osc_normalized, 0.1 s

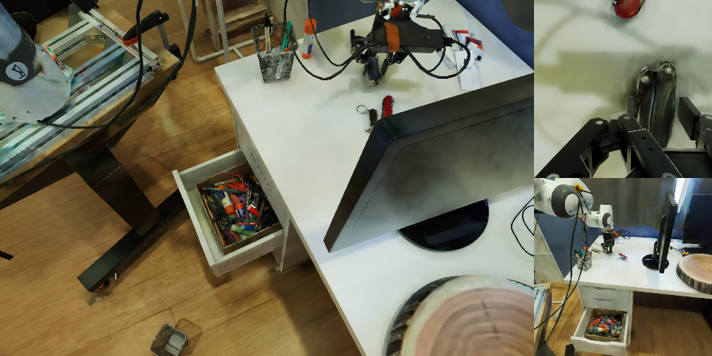R 616 -461 20, 0 0 -100, -64 77 0, 44. Camera -42 -685 662, 34 31 -89, 66 -75 0

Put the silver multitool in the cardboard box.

[0.000, 0.000, 0.000, 0.000, 0.000, 0.000, 0.00]
